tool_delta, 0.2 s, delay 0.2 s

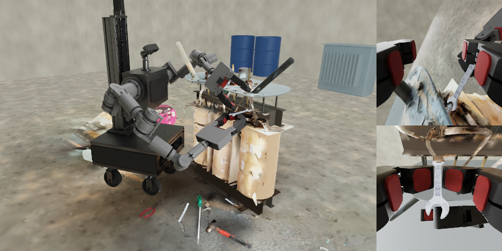R 300 504 1562, 71 -36 60, -65 1 76, 2. L 283 396 1524, 42 33 -85, -55 83 5, 106. Camera 1199, 0 34 94, 100 0 0

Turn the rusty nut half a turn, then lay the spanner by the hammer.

R500501500501500500498 L499503503500501499500
